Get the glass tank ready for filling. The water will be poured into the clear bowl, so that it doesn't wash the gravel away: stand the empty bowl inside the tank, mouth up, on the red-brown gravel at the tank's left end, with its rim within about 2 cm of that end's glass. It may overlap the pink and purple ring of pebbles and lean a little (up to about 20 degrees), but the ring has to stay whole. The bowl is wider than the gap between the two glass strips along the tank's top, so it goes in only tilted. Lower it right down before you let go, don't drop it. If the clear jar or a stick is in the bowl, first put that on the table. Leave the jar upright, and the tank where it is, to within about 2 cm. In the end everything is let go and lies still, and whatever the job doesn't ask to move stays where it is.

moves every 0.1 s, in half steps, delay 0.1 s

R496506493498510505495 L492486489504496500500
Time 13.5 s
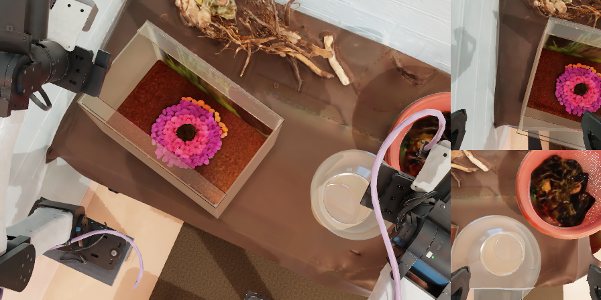C579 R572711277520588543592498461090 L444711330519588544593499462090

R491510484497518511495 L482474480506492499500
R487516475496528518490 L468454463513488500500
R483520468494534523493 L459436449517482498500
R482518467495534521500 L462432450519482497500
R480516463494538523492 L461428448520482498500
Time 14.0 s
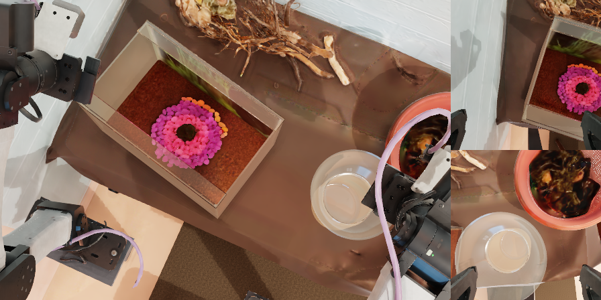C579 R571714275517590540586506449079 L439703324516584552595501468090

R475516459494540523492 L459434449517482498500
R480514463495534521500 L467450459511484499500
R478518460496538522493 L475460466509488500500
R477520458495544525493 L482470471506492499500
R474524452496548530489 L487480480504494500500
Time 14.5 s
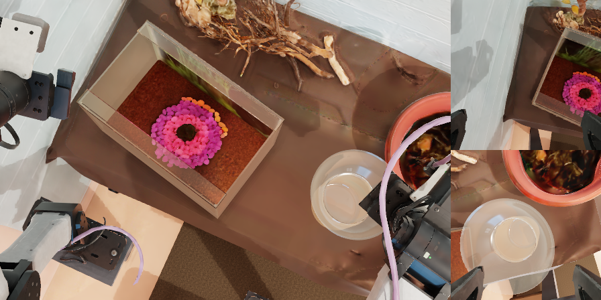C579 R568718271514593534571514431065 L433694317511579560597503478090

R473524453497550531492 L492484486
R471526454497552533489 L500488491
R467526459498552535493 L500490496
R465528460499550537489 L501488497
R466530462502550538492 L501488497
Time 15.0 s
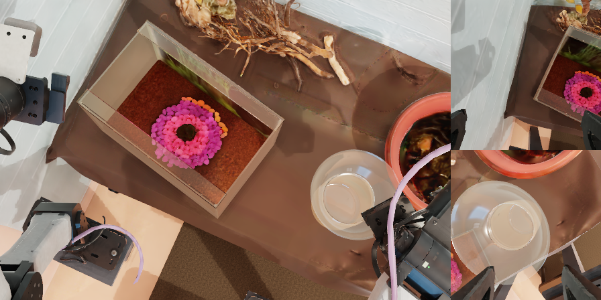C579 R566723264508596528547521414049 L432694316510579560598503479090

R465532464503548539492 L501490497
R464530472505544538500 L501494497
R467520481504532529500
R470516487505528527500
R474512489505524522500
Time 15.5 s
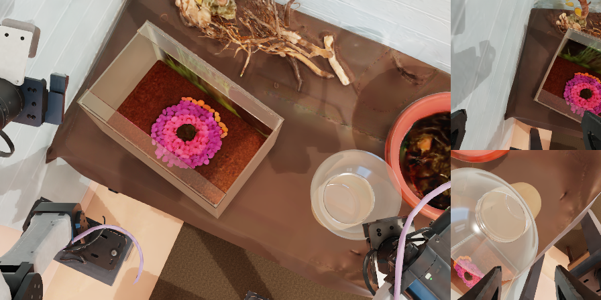C579 R562729259497596528516529405040 L432692316510578562598504480090

R477514487505522522500
R479512491506520520500
R480508493505516518500
R481508494506514515500
R481508494506514515500
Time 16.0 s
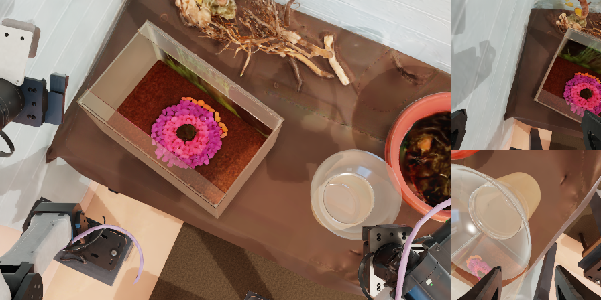C579 R560732257491595530501531405040 L432692316510578562598504480090

R483508493506514515500
R485502497504510512500
R488498499504506507500
R488496499503502505500
R487496498
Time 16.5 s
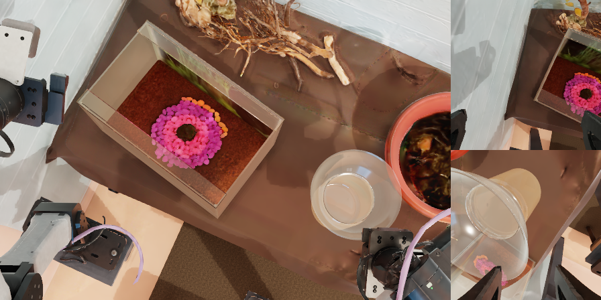C579 R559734257489594532494532405040 L432692316510578562598504480090

R487498498
R489498497
R492498498
R494500497
R495500496
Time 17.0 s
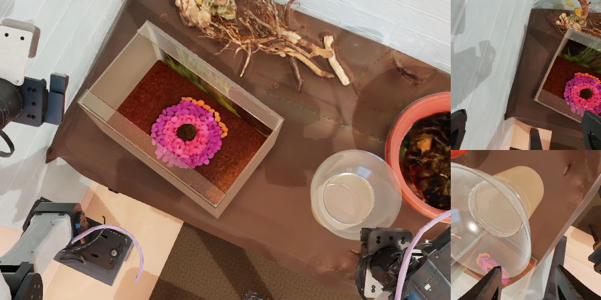C579 R558733257488593534494533406040 L432692316510578562598504480090

R498500496
hold
hold
hold
hold
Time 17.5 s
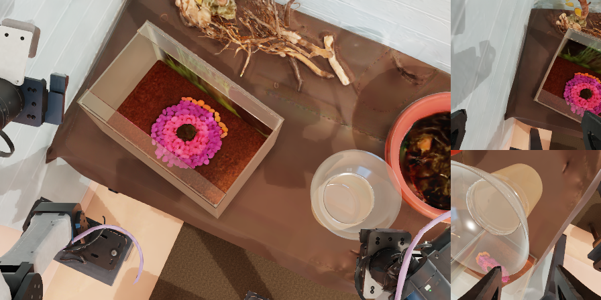C579 R558734256487593533493533406040 L432692316510578562598504480090

hold
R498512505
R497524511
R496542518
R498550526503500496500
R502548529506500494500
R507542530507500492500
R511530528507500492500
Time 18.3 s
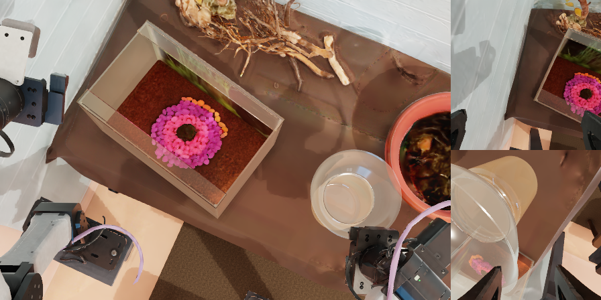C579 R555744258484594531492531405040 L432692316510578562598504480090

R510524527507500492500
R509512520505500493460
R508506514503500494460
R508500511503500494483
R504504503
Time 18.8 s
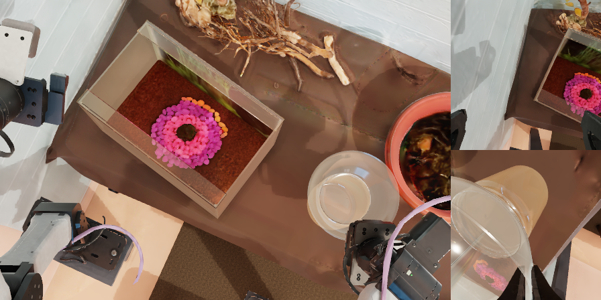C579 R556746261486593535492534406004 L432692316510578562598504480090

R503504501
R503504501
R504482500
R504458500
R490418507500502500497
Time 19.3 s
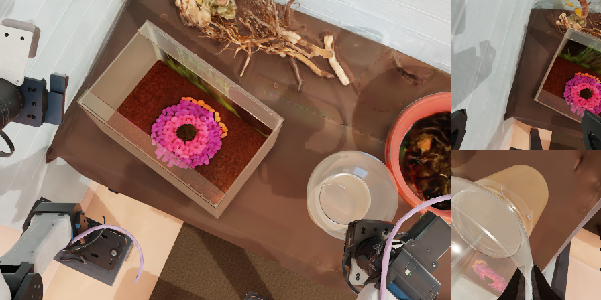C579 R556745261487593534492533406004 L432692316510578562598504480090

R475384520503502505497
R442378536505504513497
R417392540505508522497
R429436525502510524497
R460468510499512519497
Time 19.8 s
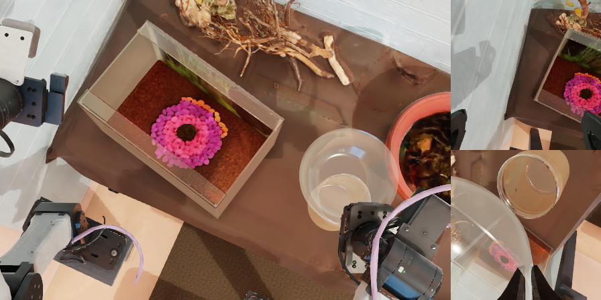C579 R546725267483591537493536407004 L432692316510578562598504480090

R486486503498512513497
R496488505502506508497
R499486507505504504497
R500486509
R499486510
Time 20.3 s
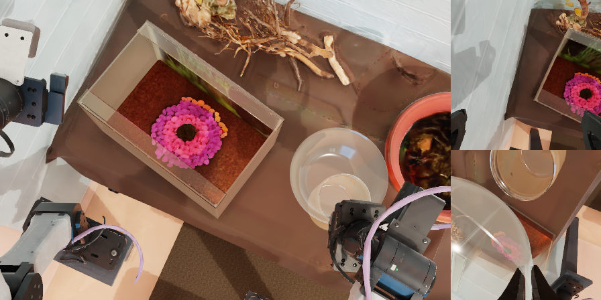C579 R545725267481592536486533407004 L432692316510578562598504480090

R499490507
R500494504
hold
hold
hold
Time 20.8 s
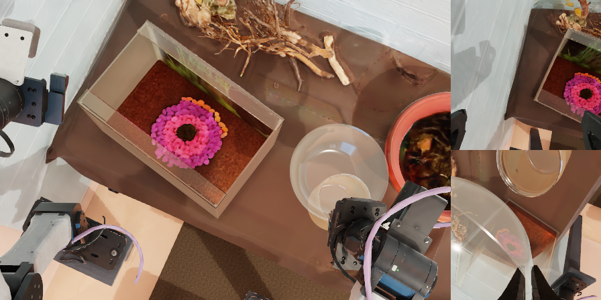C579 R544723268480591537486535407004 L432692316510578562598504480090

hold
R489490508503498505497
R473480517505498513497
R442462531510496527497
R415448544513496541497
R402446546511494546497
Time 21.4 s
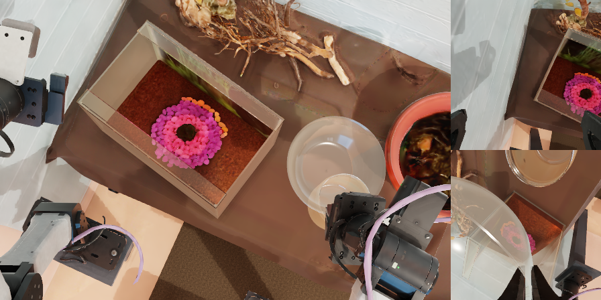C579 R539719272472587541485538409004 L432692316510578562598504480090

R406450544510496547497
R416456543507496542497
R419460544504494541497
R419458548501492540497
R421460547500492538497
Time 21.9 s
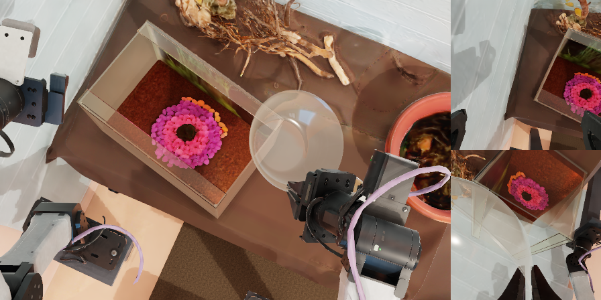C579 R523711280450576541480536409004 L432692316510578562598504480090

R416464547496490539497
R416464547494486540497
R423470544492486536497
R423472542488486536497
R417474540484484538497
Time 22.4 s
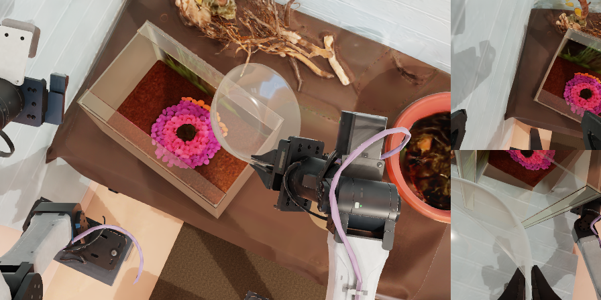C579 R510706288432566532480526405004 L432692316510578562598504480090

R429476532488486532497
R427480533481486533497
R424480532475484534497
R416482534465482537497
R416488529459482538497
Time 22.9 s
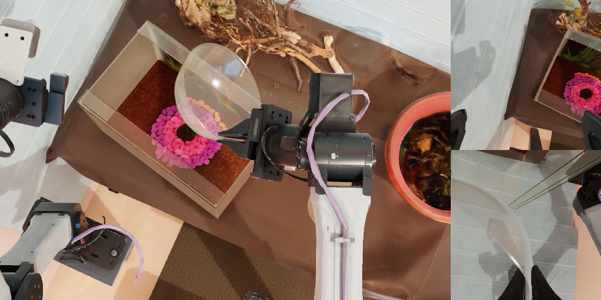C579 R496704297418555518486511402004 L432692316510578562598504480090

R421494518453486535497
R430494508453488530497
R444490501460490524497
R453492498463492520497
R461494496465494519497
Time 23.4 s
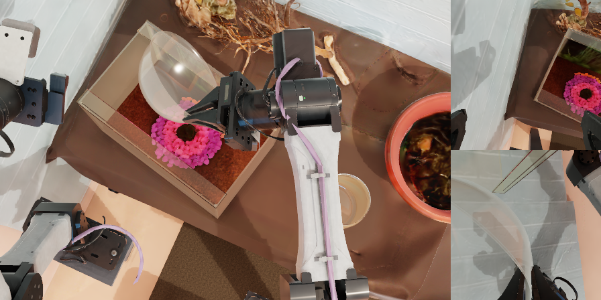C579 R486705303411546502492490401004 L432692316510578562598504480090

R463496495467494518497
R465498494469494514497
R467496493473494512497
R474494489479496511497
R476496490479496511497
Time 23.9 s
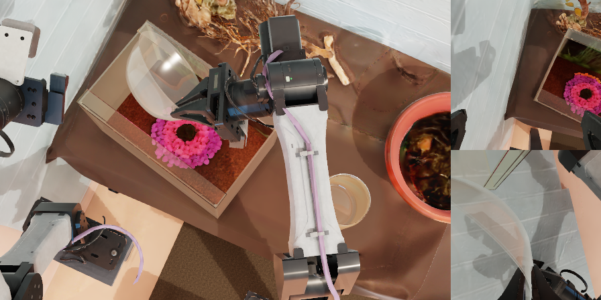C579 R481705305408540495495476403004 L432692316510578562598504480090

R475498491476496511497
R472500495474494512497
R476500493478496510497
R481498490481496508497
R486496487486498508497
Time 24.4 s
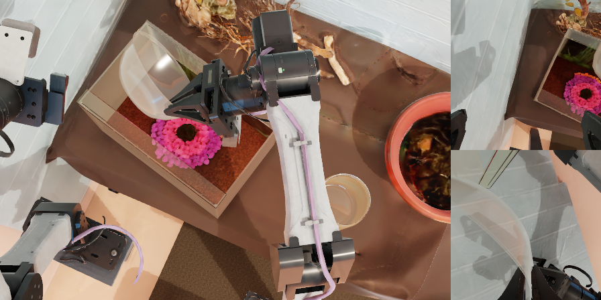C579 R479705306407537492497469405004 L432692316510578562598504479090

R486496487488496507497
R486498487488496507497
R486498487489496506497
R488498491491498505497
R492500493493498504497
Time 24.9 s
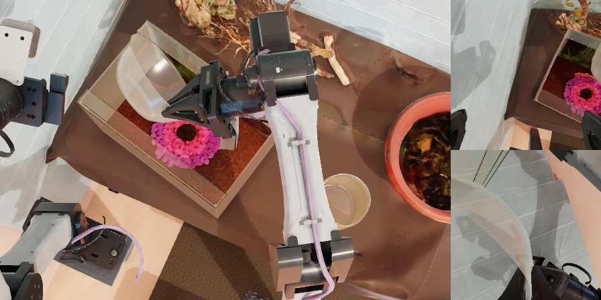C579 R477704305407535489498467406004 L432692316510578562598504479090

R498502496
R502504499
R500506500
R501504502
hold
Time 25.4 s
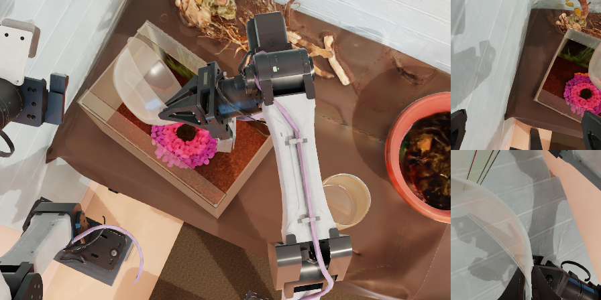C579 R477704304406533488499464407004 L432692316510578562598504479090

hold
R501520502499500494497
R501540506496498488497
R501568511491498480497
R501592515490496469497
R502586512492496468497
R505592513500494462497
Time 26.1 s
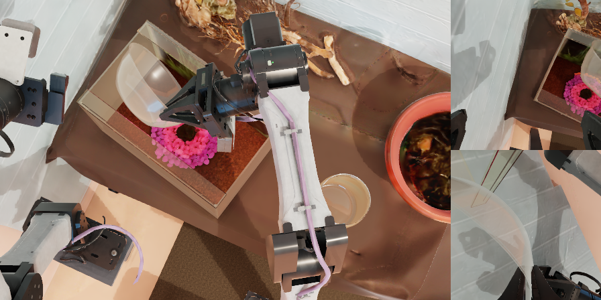C579 R476714306409539484497458409004 L432692316510578562598504479090

R507594512506494456497
R508580511509494461497
R509584509517494459497
R508588507522494456497
R507590505527492454497
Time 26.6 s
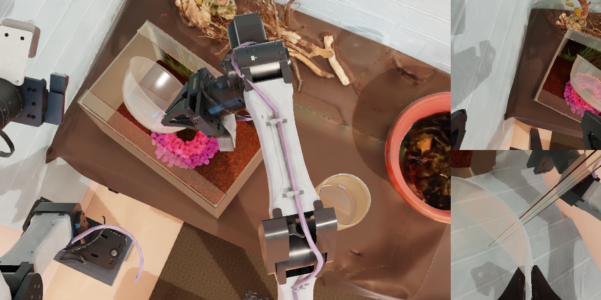C579 R476729306419556480494459409004 L432692316510578562598504479090

R505576504534490454497
R507564508539488454497
R507558510540488451497
R511548512542480455497
R513544516541474458497
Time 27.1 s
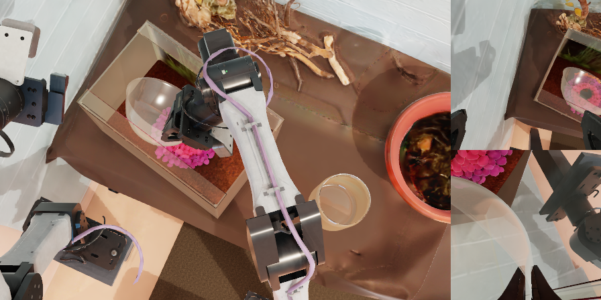C579 R473746304438576480496471404004 L432692316510578562598504479090

R521534514543466470497
R525534514546462480497
R529536516547458486497
R529532516547454490497
R527516524551454493497
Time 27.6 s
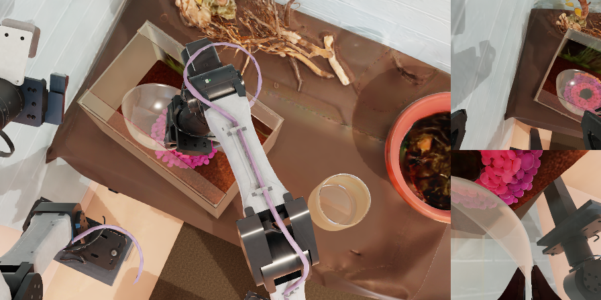C579 R475755303449584481516487402004 L432692316510578562598504479090

R525510530554454494497
R525510530552460490497
R524506532552466488497
R521502534556472486497
R519500535558476485497
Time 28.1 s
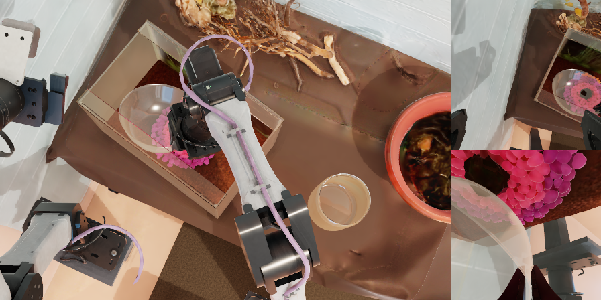C579 R478761304454587486538506408004 L432692316510578562598504479090

R515498535559482482497
R511498542559486482497
R511498546557490479497
R511496551556492477497
R510490552541496471497
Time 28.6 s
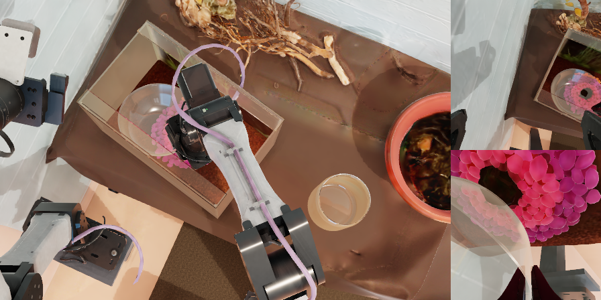C579 R478766304461592500549521416004 L432692316510578562598504479090

R509484550527500470497
R509478545512502468497
R509482543502506470497
R518498529497506474497
R522510515497508477497
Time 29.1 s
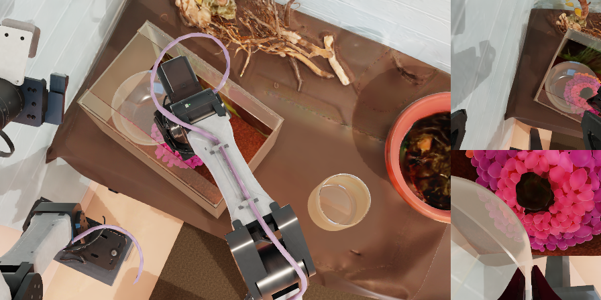C579 R476763309471596503554519418004 L432692316510578562598504479090

R521510509499506482497
R518510513505506484497
R515506519509504488497
R512504523512504489497
R512504523510504490497
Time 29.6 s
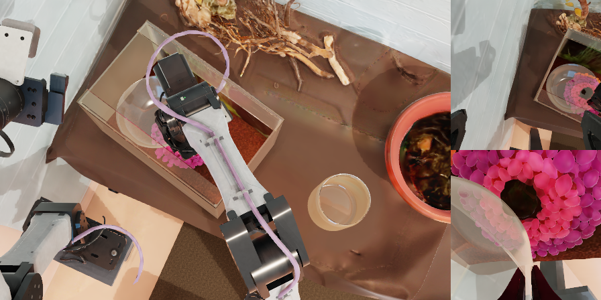C579 R477766308475597499553513416004 L432692316510578562598504479090

R512504523510504490497
R512504523510504490497
R512502523512504489497
R512500523513504491497
R511500521511504492497
R509500516508502493497
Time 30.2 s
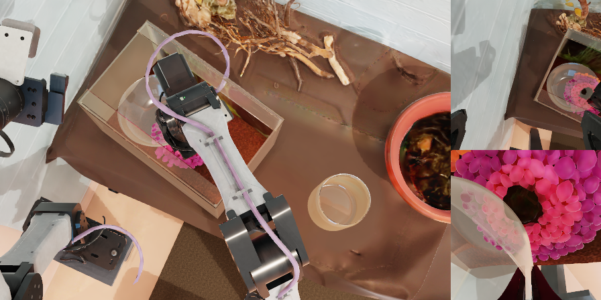C579 R478766309477597502553514416004 L432692316510578562598504479090

R507500508504502495497
R505500504
hold
hold
hold
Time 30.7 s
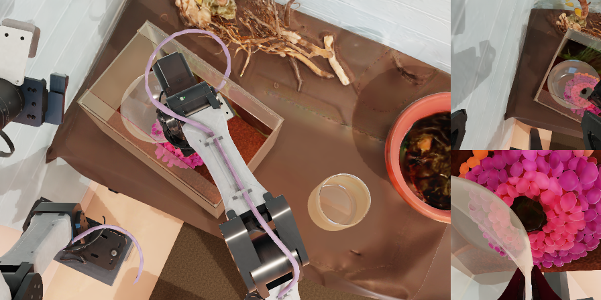C579 R478766311479598504553515416004 L432692316510578562598504479090

hold
R500498500500500500529
R500498500500500500529
R500498500500500500521
hold
hold
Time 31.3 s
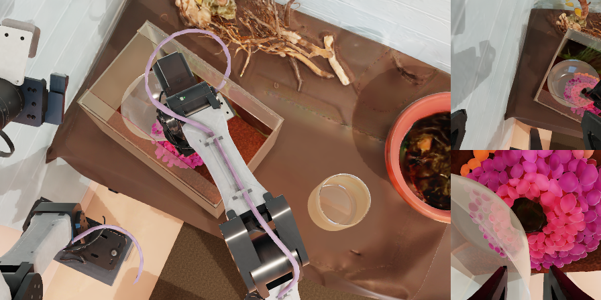C579 R479766311479598504553515416031 L432692316510578562598504479090

hold
R496490493495500507500
R494482489490500515500
R492472486484506525500
R491462482479510532500
R496458484476522536500
R497452486474530537500
R494446485477538533500
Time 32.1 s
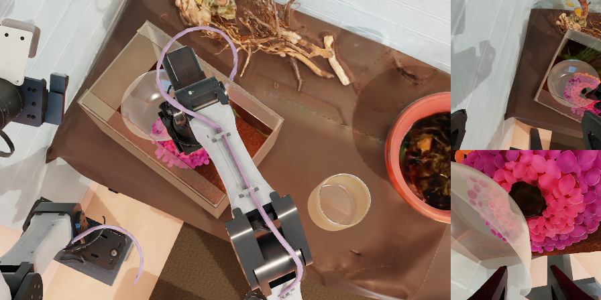C579 R478763310466594497544513411031 L432692316510578562598504479090

R492440486479544532500
R495432487482550526500
R497432486484554520500
R502432487486556512500
R506432490486556508500
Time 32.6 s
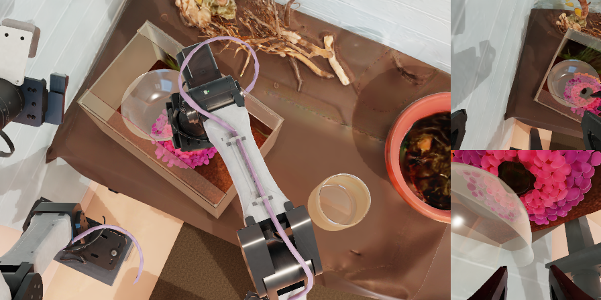C579 R477754309455590500515507401031 L432692316510578562598504479090

R514414492490544499500
R522398495493532492500
R526378497498520488500
R529376491499512485500
R529416478491508484500
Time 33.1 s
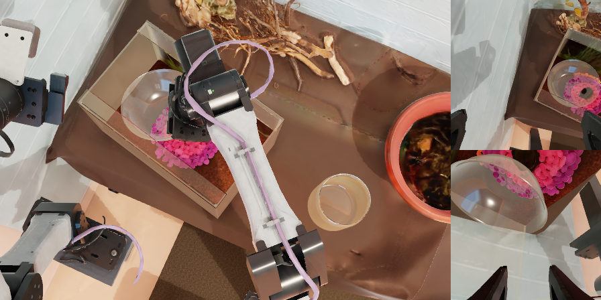C579 R478732313457589512495511401031 L432692316510578562598504479090

R526460472484506483500
R521506468478504485500
R515520474480502488500
R509518479486502494500
R503510485491500496500
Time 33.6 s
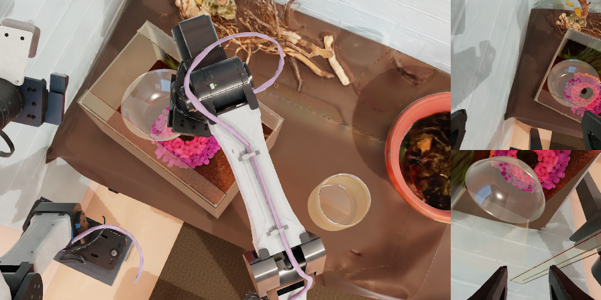C579 R481726311462592510493508401031 L432692316510578562598504479090

R501506490495500498500
R501506490
R501506493
R500504496
R500504496
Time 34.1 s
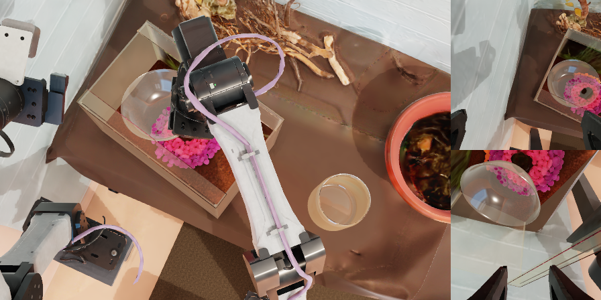C579 R482726310463593508493506400031 L432692316510578562598504479090

R500504496
R499504498
hold
hold
hold
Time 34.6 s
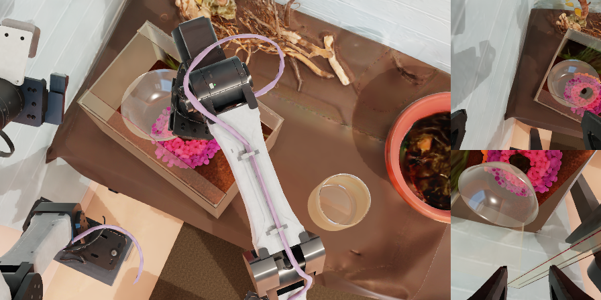C579 R482727310464593507493505400031 L432692316510578562598504479090

hold
hold
hold
hold
hold
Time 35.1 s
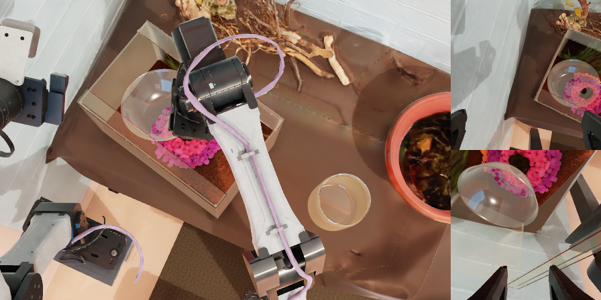C579 R482727310464593507493505400031 L432692316510578562598504479090

hold
hold
hold
hold
hold
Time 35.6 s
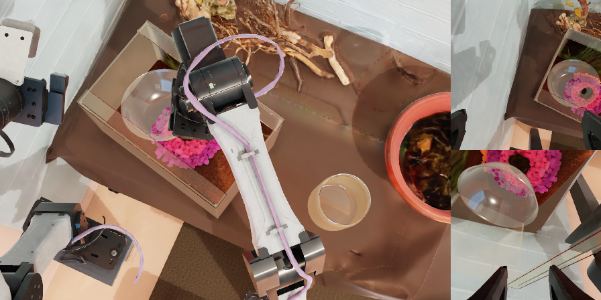C579 R482727310464593507493505400031 L432692316510578562598504479090

done
